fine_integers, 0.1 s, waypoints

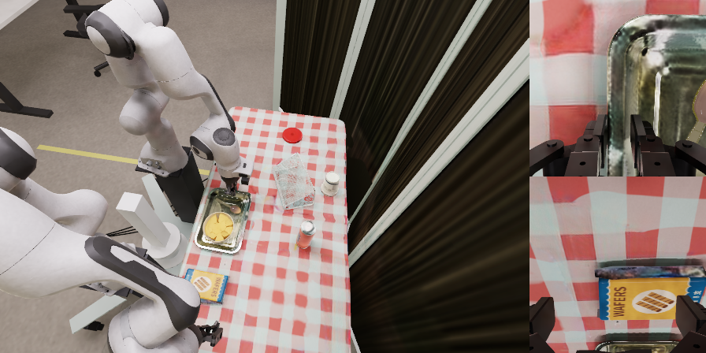R 363 -369 140, 0 42 -91, -100 -1 0, 85. L 324 125 40, 0 0 -100, 2 -100 0, 17. Camera 554 -424 1023, -10 54 -83, 98 19 0
36315,-36889,14002,-19850,19723,4396,8471,32373,12549,3993,31377,238,18,1703

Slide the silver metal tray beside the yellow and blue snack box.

36332,-36935,14059,-19945,19675,4332,8500,32394,10850,3313,31386,413,46,3985
